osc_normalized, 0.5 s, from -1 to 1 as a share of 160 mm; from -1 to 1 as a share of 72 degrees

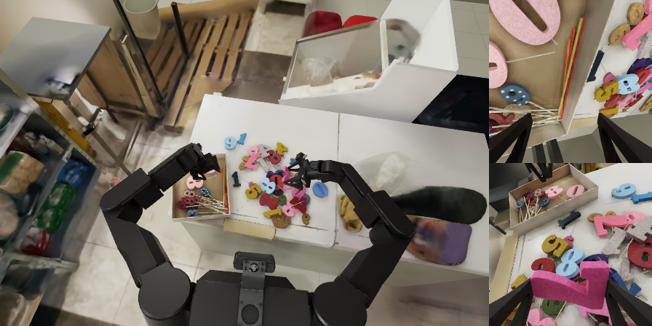R 495 -128 125, 5 85 -53, 95 -20 -24, 72. L 484 187 106, -5 -44 -90, 34 -85 40, 71. Camera 6 22 1140, 46 3 -89, 8 -100 1

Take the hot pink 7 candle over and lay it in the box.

[-0.033, 0.453, 0.209, 0.372, 0.092, -0.180, -0.33, 0.087, -0.525, 0.218, -0.478, 0.063, 0.042, -0.42]
